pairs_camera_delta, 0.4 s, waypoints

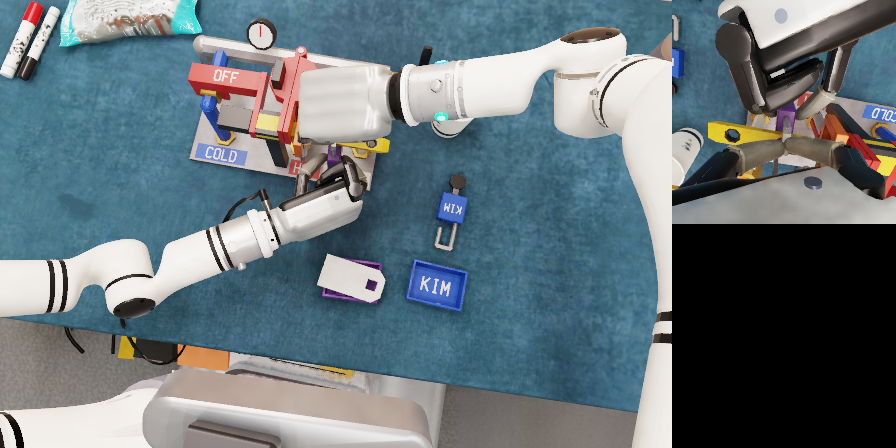R -1 -110 631, 0 22 98, -100 1 0, 0, tips -4 84 121, -1 110 126, -9 86 77, -27 85 72, -46 91 69. L -2 -92 671, 11 -87 49, 99 11 -3, 17, tips -2 75 133, 0 117 140, 10 86 85, 28 87 81, 46 93 78. Camera 755, -1 -22 -97

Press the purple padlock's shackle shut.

R: position x=+2 y=-4 z=-18 rotation rx=-0.6 ry=+0.2 rz=+0.2 index index_x=+0 index_y=+0 index_z=+0 | L: position x=+0 y=-1 z=+4 rotation rx=+0.2 ry=+0.2 rz=-0.2 grip=-17 thumb thumb_x=+0 thumb_y=+0 thumb_z=+0 index index_x=+0 index_y=+0 index_z=+0
